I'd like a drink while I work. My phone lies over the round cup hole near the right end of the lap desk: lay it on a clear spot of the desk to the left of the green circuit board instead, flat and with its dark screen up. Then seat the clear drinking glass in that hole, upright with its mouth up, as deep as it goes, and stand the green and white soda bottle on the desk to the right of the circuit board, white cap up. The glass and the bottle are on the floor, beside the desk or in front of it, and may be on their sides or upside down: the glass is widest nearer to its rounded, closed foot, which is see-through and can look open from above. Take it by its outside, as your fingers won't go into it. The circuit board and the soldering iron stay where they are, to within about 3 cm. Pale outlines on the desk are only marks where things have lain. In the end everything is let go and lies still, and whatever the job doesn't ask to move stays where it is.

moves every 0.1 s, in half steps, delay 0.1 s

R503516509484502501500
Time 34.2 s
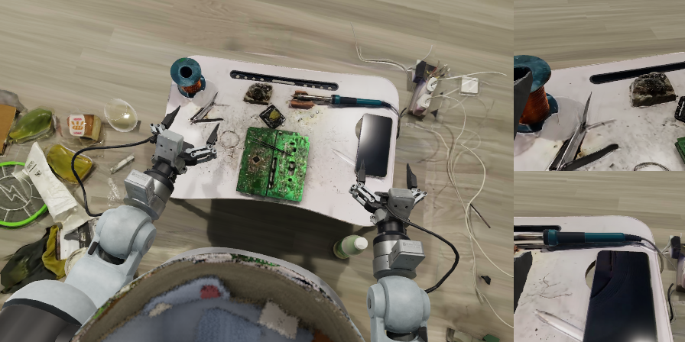C575 R573706313510529595599499490092e561675150 L477699340539528588591502459093e411676188

R507532516470504504500
R507520524469504505500
R505522526469504505500e542544574
R507520527469504505500e655506586
R507524527466504502500
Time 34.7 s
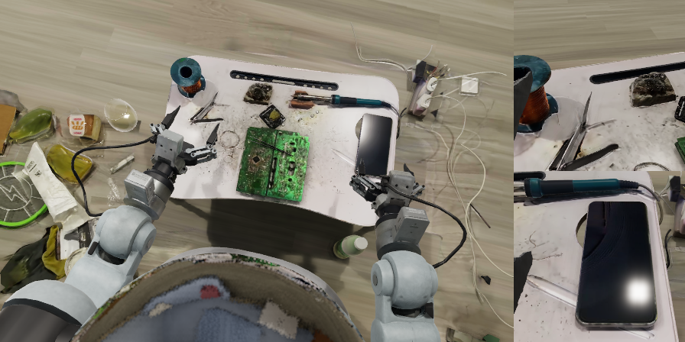C575 R574715315511555583599502485092e568681162 L477699340539528588591502459093e411676188

R510530521465500498500e729436625
R510532516467500498500e666440621
R517524514475500497500e604454597
R510510513489500497500
R507508510492500497500
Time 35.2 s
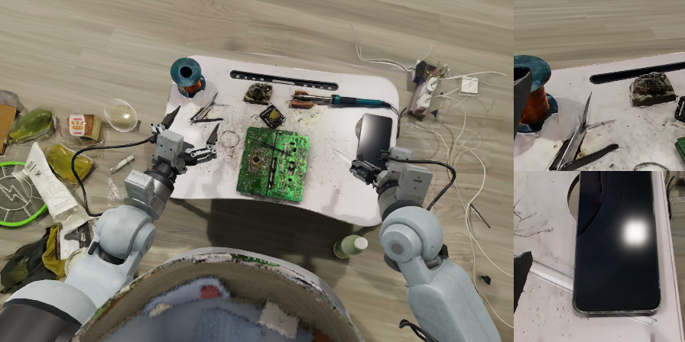C575 R575721318511573567599501483092e607672186 L477699340539528588591502459093e411676188

R501514504487502501500e529484544
R507510510487502501500e535478550
R510510510487502498500
R507512510489502500500
R503510509490500501500e524478538
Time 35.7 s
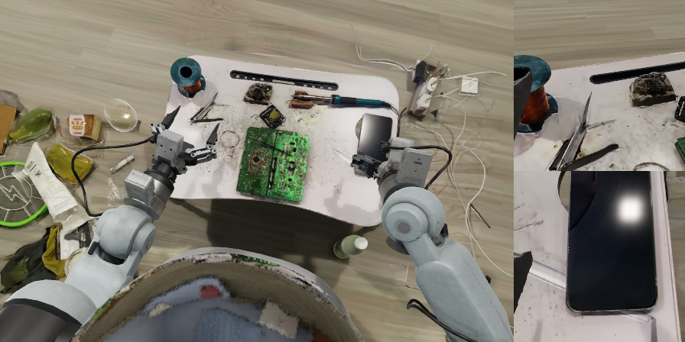C575 R576724319511581558598500481092e613669196 L477699340539528588591502459093e411676188

R504504504e521480524
R508500503
hold
hold
hold
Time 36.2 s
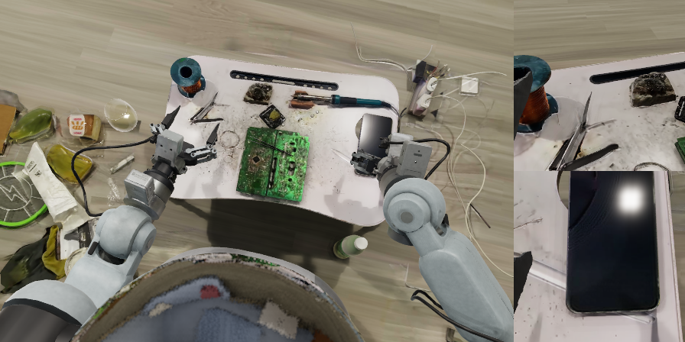C575 R576725319511583555598500482092e616667200 L477699340539528588591502459093e411676188

hold
R506526514
R508552528
R505550520e511488523
R505544520e520480528
R510542527500498497500
R508546526
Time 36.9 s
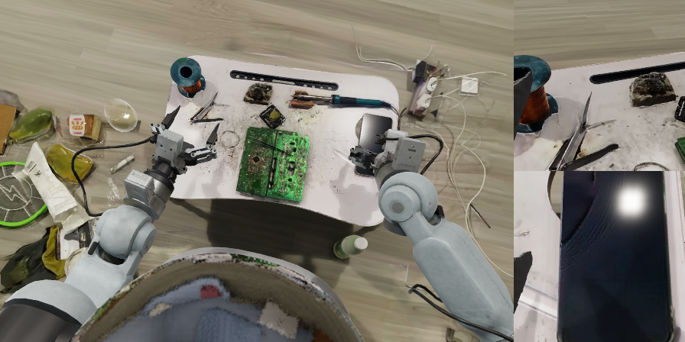C575 R578735325511582556598499482092e617666205 L477699340539528588591502459093e411676188

R504544524
R504534521e514484531
R501526516e521474533
R506512509500500497460
R501506501500500500460
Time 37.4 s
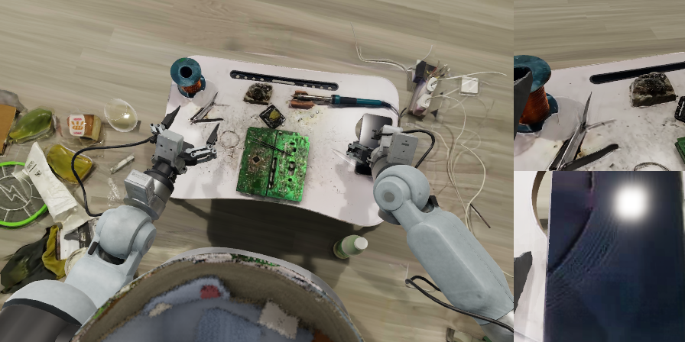C575 R579743330511582556598499482089e618665211 L477699340539528588591502459093e411676188

R500500500500500500460
R500502497500500500460
R500502497500500500460
R500502497500500500460
R500488497
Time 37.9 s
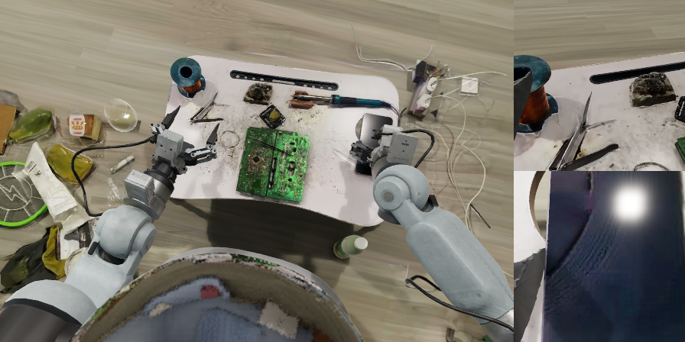C575 R579743331511582556598499482078e618664212 L477699340539528588591502459093e411676188

R499472499
R499440501
R499412507e531454517
R500434511e527460519
R501468510
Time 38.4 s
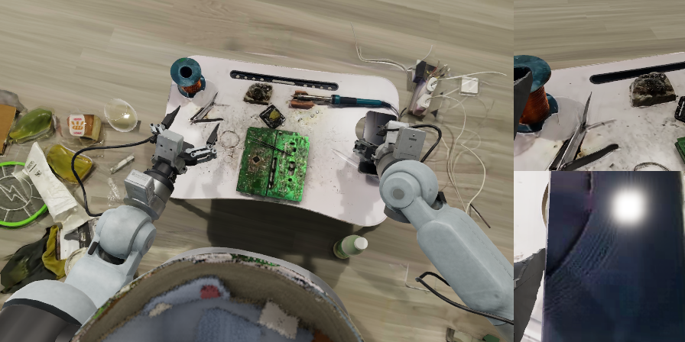C575 R579733330511583555598499481078e621660212 L477699340539528588591502459093e411676188

R496498499
R499496501
R499496501
R499496501
R499496501
R499496501
R500496503
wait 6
R469498497500486500490 L474508505496496501500
R438498494500474500490 L450516512493490501500
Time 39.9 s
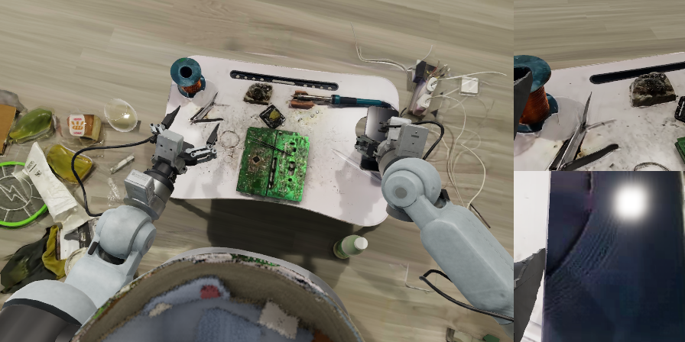C575 R578731330510582556599499483078e623657214 L476699340539529588591501459093e411676188

R441500491499476501490 L453512512496492501500
R441502491499476501490e515470521 L452514511493492501500e470490510
R432500494500472500490e517464528 L443518514491490503500e465488512
R444500491500476500490 L453514512494492503500
R444500491500476500490 L453516509493492501500
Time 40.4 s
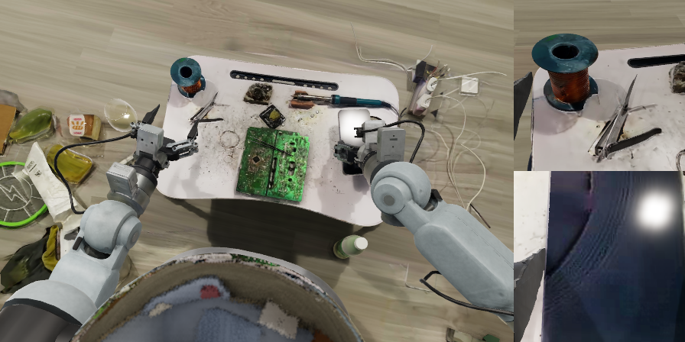C575 R563731328497582557600499506078e625653218 L464702344531534588594500466093e407675190

R434500489500470500490 L442518512491490503500
R441500491500476500490e508474531 L450514512494492503500
R441500491500476500490e510470538 L452514514494492503500
R435500491499470499490 L443516514493490501500e484496510
R444502491499476501490 L450512512494490503500e482496510
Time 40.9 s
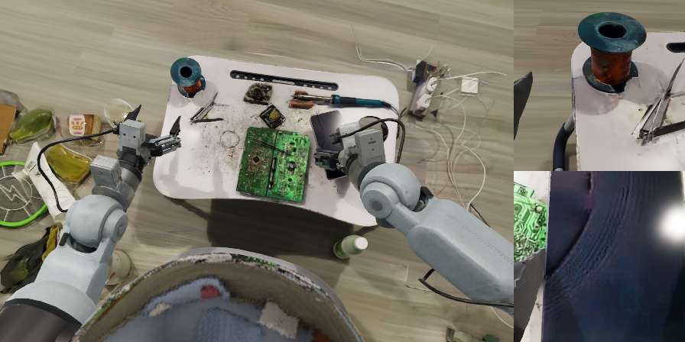C575 R549730326485582555596499529078e626649223 L452706347525540588596499473093e406675190

R439500492499476501490 L452516511494492503500
R435502491500472500490e500476545 L446518514493490501500
R442500492501478501490e501470547 L450514512494492503500
R448502492500476497490 L452512514494492503500
R435502491499470499490 L443516514493490501500
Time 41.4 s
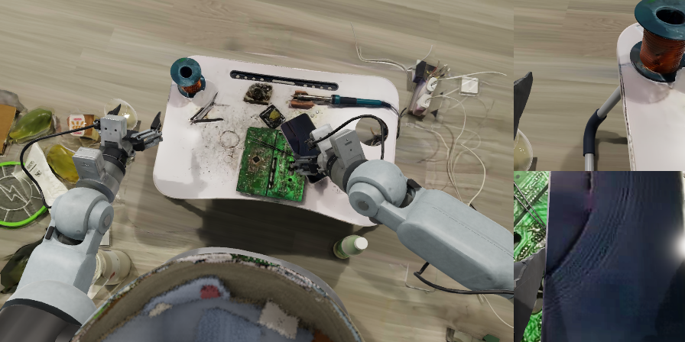C575 R535730324473582550587499549078e625645232 L439710350517546587598500481093e403675193

R442502492499476501490 L452512514493490501500e479496515
R448504492500478500490e491474548 L450514512493490501500e473492518
R436504492500472500490e488466562 L446516514493492501500
R443500494500476500490 L452516511494492503500
R449502494499478499490 L450512512494490503500
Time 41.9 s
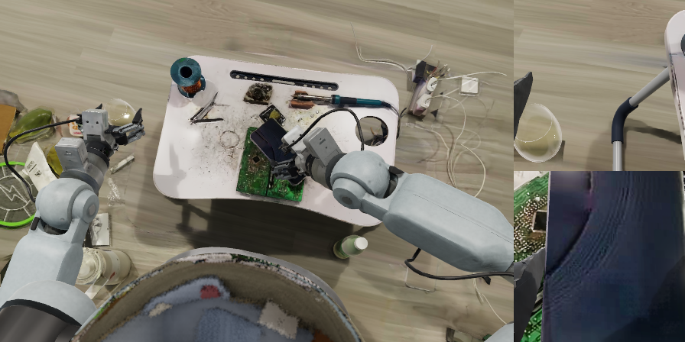C575 R519730322461582542573499568078e622641243 L427714353510551585599500489093e399674196

R436504489499472499490e477474559 L443516514493490501500e474492522
R442500492500476500490e480466559 L449512514494492503500e463484522
R448502495501476499490 L449514511493492504500
R439504492500472500490 L445518512491490503500
R445502492499476501490e470468555 L450512512496490501500
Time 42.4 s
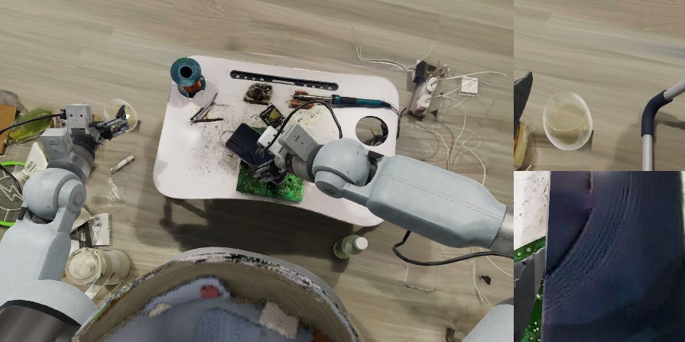C575 R505730319453582533556499583078e617636256 L414718355503557582600501496093e395673201

R448502495500478500490e464458560 L476506507e464478515
R442504495500472497490 L493504501e457468514
R448502492500476497490 L500504497
R449502497501478499490 L501504496
R439504492500472500490e444464557 Le477482508
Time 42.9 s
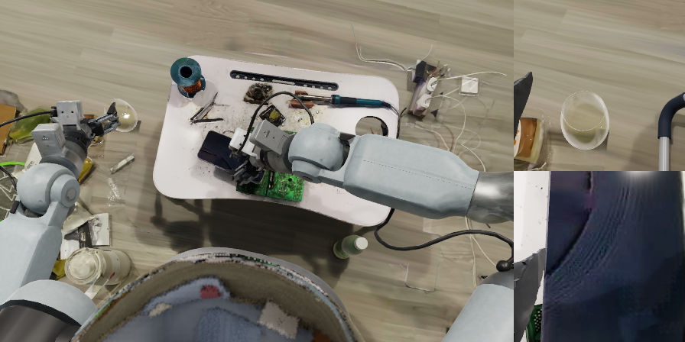C575 R491729317447582522537499593078e607629269 L409719357499558582600501500093e389670204

R443502494500476500490e447458555 Le470476512
R452512499500480497490
R445522495499478499490 L501504499
R441520494500480500490
R459530498500490500490 Le477480511
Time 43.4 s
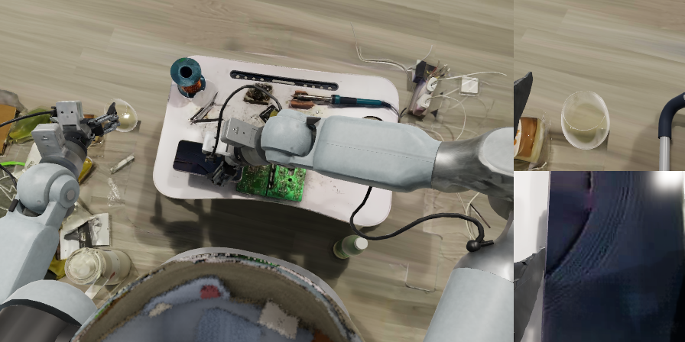C575 R477731315444582510516499599078e595625280 L409719357499558582600501500093e386666205

R472538497 Le473476512
R479540493
R480530494 L503504497
R484524496
R489518497 Le484484510
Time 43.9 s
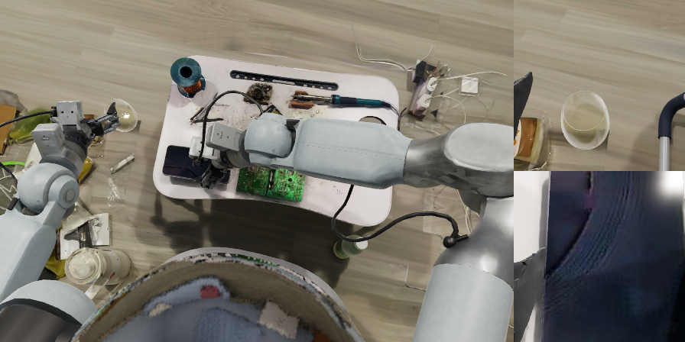C575 R470738315443582508513499599078e587629284 L409719357499558582600501500093e383663206

R493518499 Le482482510
R496518499
R497520497 L500502497
R497518497 L501502499
R497518497
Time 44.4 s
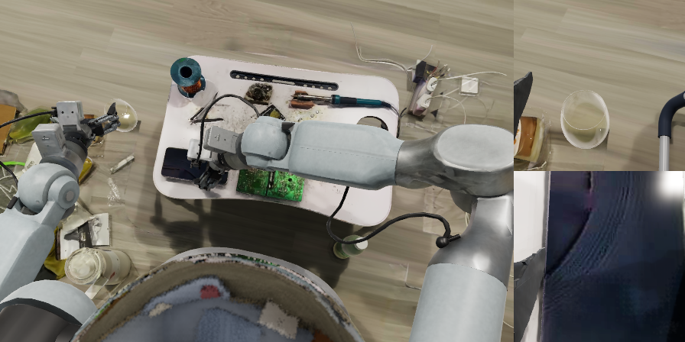C575 R469741315443582508513499599078e585632284 L409719357499558582600501500093e380661207

R499512499 Le490490507
R500508497 Le490490507
R500504497
R499504496
R499504496
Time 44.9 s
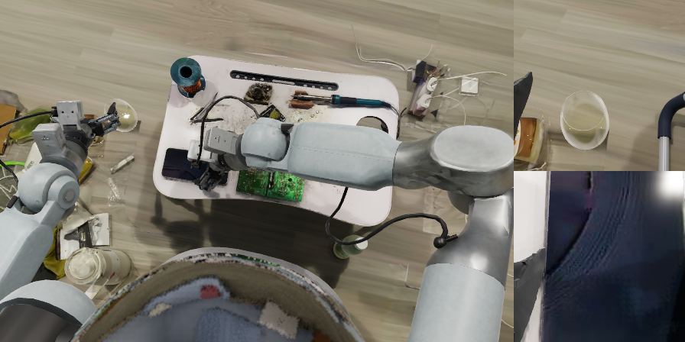C575 R468743315443582508513499599078e585633284 L410719357499558582600501500093e379660208

R499504496
R499504496
R499504496
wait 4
R500500500500498500515 L493526501500504500500
R500500500500498500515 L489552503500506500500
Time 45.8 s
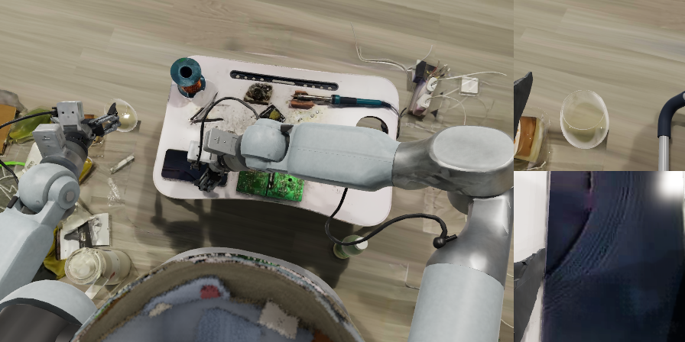C575 R468743315443582508513499599078e585632284 L410720357500557582600501499093e379660208

R516474499500500500513 L482560501500504500500
R534450498501500499506 L486550503
R542434498 L487544504501502501500
R526452495 L493530501
R530456493500504500500 L492532500500504500500
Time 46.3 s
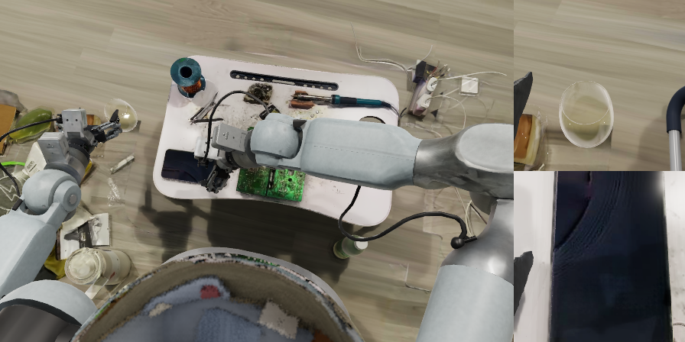C575 R474735314444582508512498599092e591627282 L407732358503557582600501496093e379661210

R543452489497508500500 L493536504
R551442495500510500500 L489544503501504501500
R533460496501506501500 L493528501
R540472489500516500500e534464478 L489538500
R558476485500528500500e547466465 L490546504501504499500
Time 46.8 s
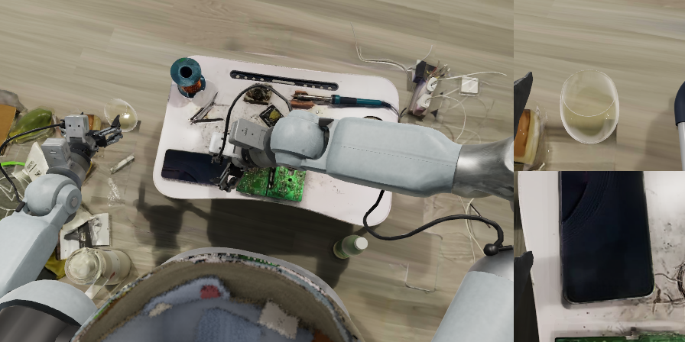C575 R483724313444582512520499598092e602620276 L406739358505555583600501493093e380663212

R554480484501522499500 L490546501
R553484479499522499500 L484548501501504501500
R561480482499530501500 L489552506503506500500
R547484485499522501500e533476468 L489546500
R544486479499522501500e527470471 L487546501500502500500
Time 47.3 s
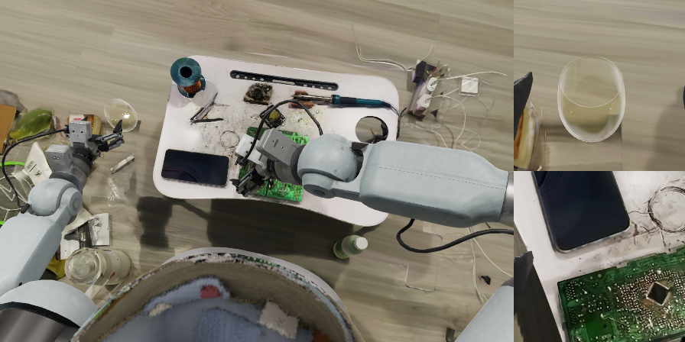C575 R497720310449582526544499590092e613616266 L404751359509554584599501488093e382667215

R560480486501530499500 L490552504503504500500
R550486482499522499500 L487546498
R543486481500520500500 L487546498499502501500
R548484486500524500500e526482463 L491542506501506501500
R545484484499524501500e523480466 L490544501
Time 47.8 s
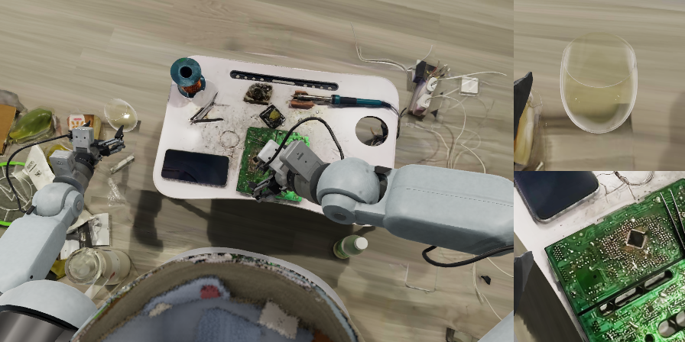C575 R509716308456582537563499578092e620613258 L402761360512552584599501485093e385671219

R524490490500512500500 L490528498
R521494490500510500500 L494522500
R524492493500512500500 L497520503501502499500
R526492492499512499500e509486483 L497522500
R520494492500510500500e506484489 L494520500500502500500
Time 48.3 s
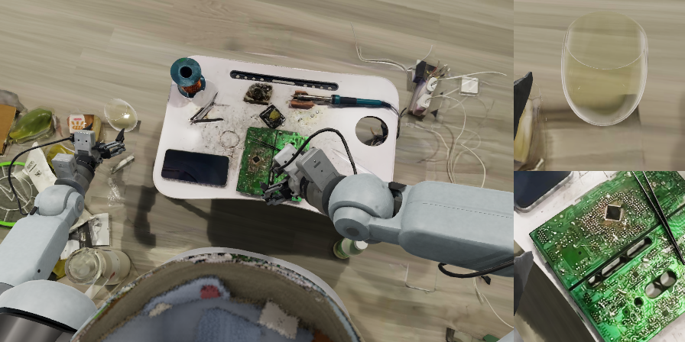C575 R516714306461582542573499569092e624610252 L400767360513552584599501484093e387674222

R517494495500506500500 L499516501
R516496493499506499500 L499514501
R516494496500508500500 L500514500500502500500
R514494494500508500500 L500514500
R513496496 L499512499
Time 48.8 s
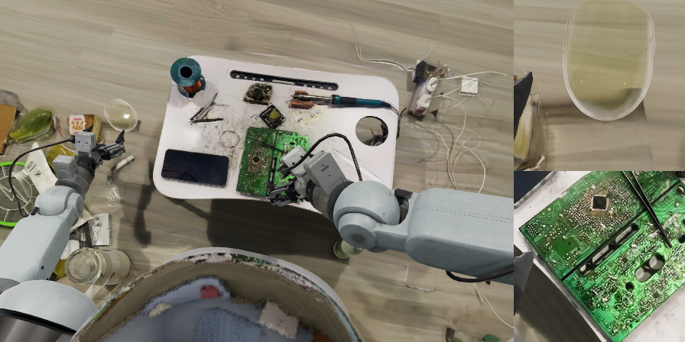C575 R519713305465582545577499563092e626608249 L400771361514552585598501483093e389675224

R506498497 L500508500
hold
hold
L504500499
L504500499
hold
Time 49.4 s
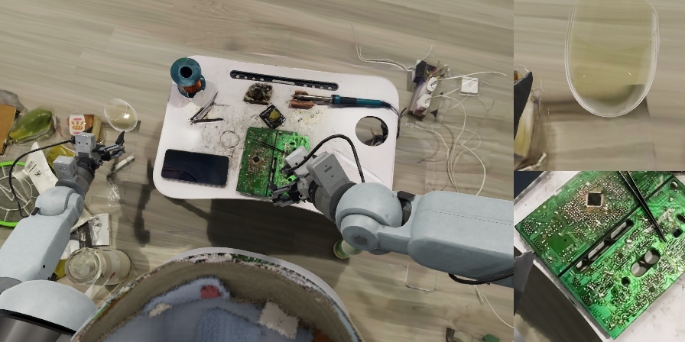C575 R520712305465582545578499562092e626608248 L399772361514552584598501483093e389676225

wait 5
L504516527501502501500
L508532551
L505528545
L500528540
L501532544500498500500
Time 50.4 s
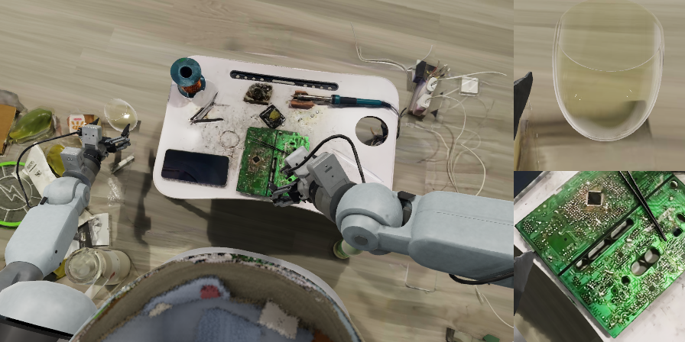C575 R521712305465582545578499562092e626608248 L401776368515551585598502481093e394680233

L504530547
L502530540
L498524530
L498518524
L497512511500500500460
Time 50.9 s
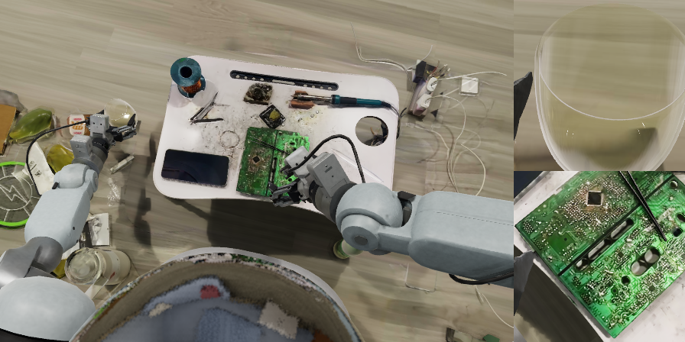C575 R521712305465582545578499562092e626608248 L403782379515550585598501482093e401685245

L497506503500500500460
L496504499499500501460
L497502500499500501460
L499502499500500500460
L499502499500500500460
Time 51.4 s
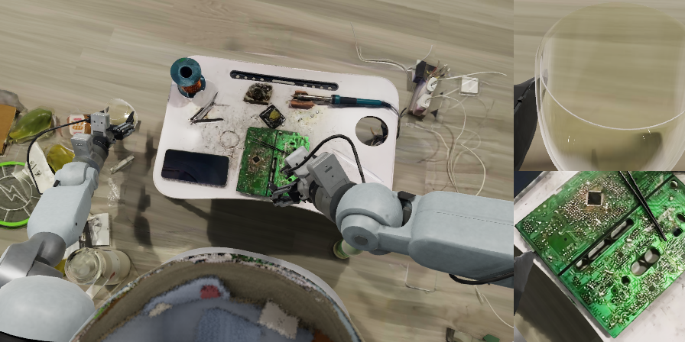C575 R521712305465582545578499562092e626608248 L403783380515550585598501481077e402685247

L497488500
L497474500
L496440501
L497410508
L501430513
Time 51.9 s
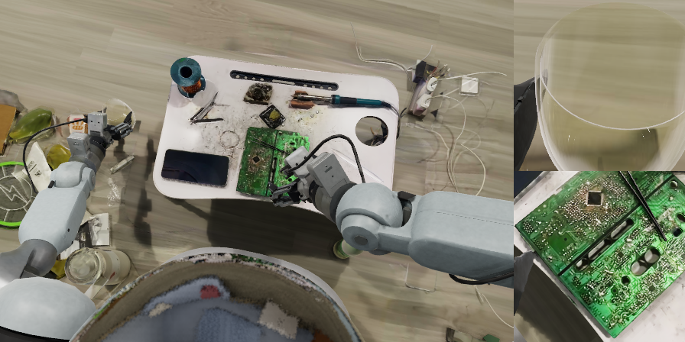C575 R521712305465582545578499562092e626608248 L402777378515552584598501482077e398683242

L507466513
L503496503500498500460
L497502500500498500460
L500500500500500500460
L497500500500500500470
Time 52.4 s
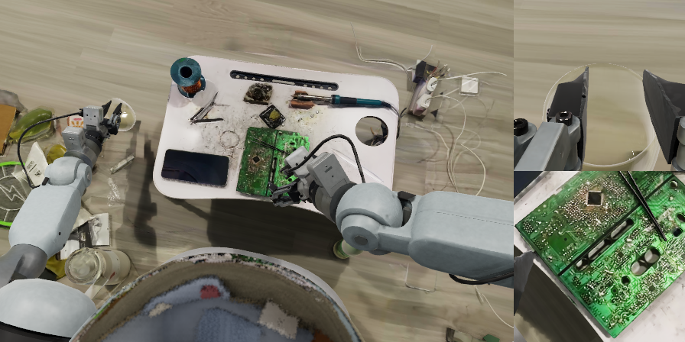C575 R521712305465582545578499562092e626608248 L403771379515551585598502482022e395681239

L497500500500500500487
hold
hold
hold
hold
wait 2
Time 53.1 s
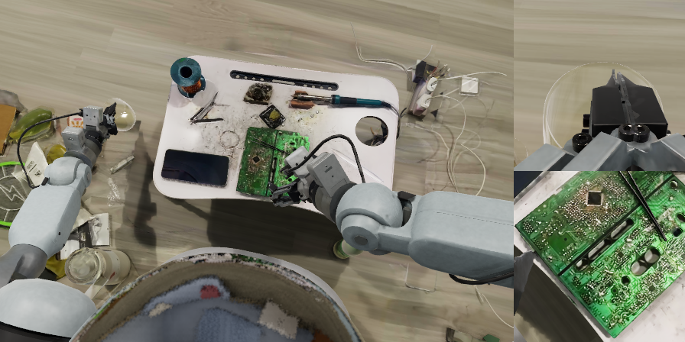C575 R521712305465582545578499562092e626608248 L403771379515551585598502482000e395681239

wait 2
L496498504500500500540
L490498507500500500540
L490500507500500500540
L494500503500498500540
L497500500500500500540
L500500500500500500540
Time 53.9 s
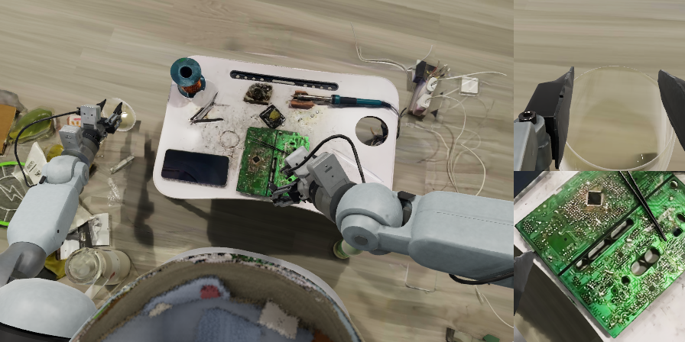C575 R521712305465582545578499562092e626608248 L401771380515551585598502482055e394681240

L500500500500500500530
L500500500500500500517
L500500500500500500507
hold
hold
